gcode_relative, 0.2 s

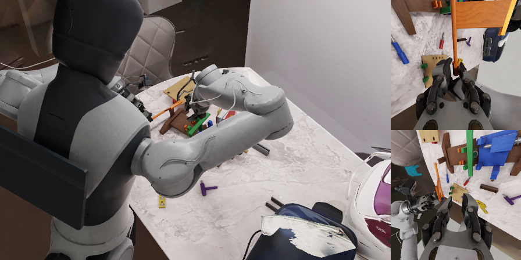R 438 -39 210, 18 46 -87, -24 -84 -49, 24. L 382 105 151, 5 -76 -64, -23 -63 74, 14. Camera -613 -669 1398, 60 35 -72, 50 -87 0

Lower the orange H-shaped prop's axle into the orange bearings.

T1 G91 G1 X0.0 Y0.0 Z0.0 A0.0 B0.0 C0.0 S24.6
T2 G91 G1 X-6.8 Y-26.0 Z-0.7 A-5.0 B1.1 C0.0 S0.0
